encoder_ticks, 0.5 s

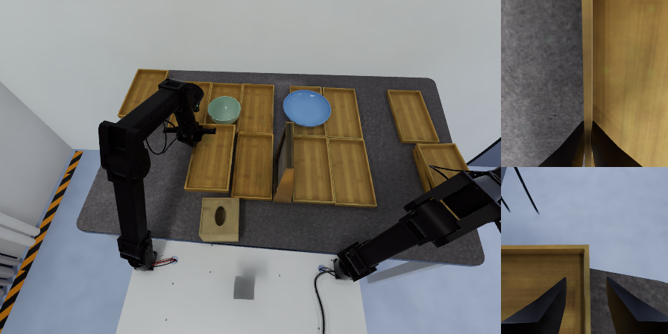R joints -62 99 66 -18 16 18, 171 -715 110, 4 -66 -75, -100 -7 1, 31. L joints -15 119 103 -75 1 -15, 380 196 87, -5 -1 -100, -1 -100 1, 5. Camera -135 -31 834, 50 3 -86, 4 -100 -1
1342,3179,2803,1842,2226,2258,31,1878,3402,3219,1193,2057,1883,5

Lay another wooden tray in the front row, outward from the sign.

1342,3179,2803,1842,2226,2258,32,1883,3391,3092,1343,2055,1889,0
